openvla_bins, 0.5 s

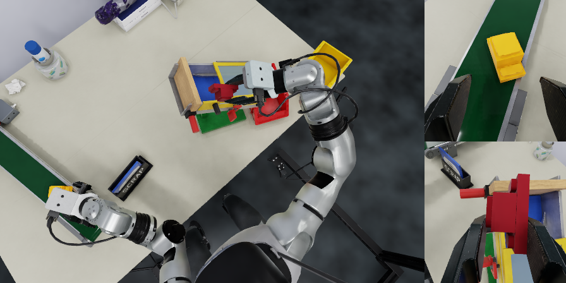R 37 -108 585, -89 13 44, -10 -99 8, 31. L -382 148 698, -79 -10 60, 31 -92 25, 61. Camera 823, 0 -26 -96

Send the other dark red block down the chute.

107 93 155 136 157 149 0 128 128 128 128 128 128 192
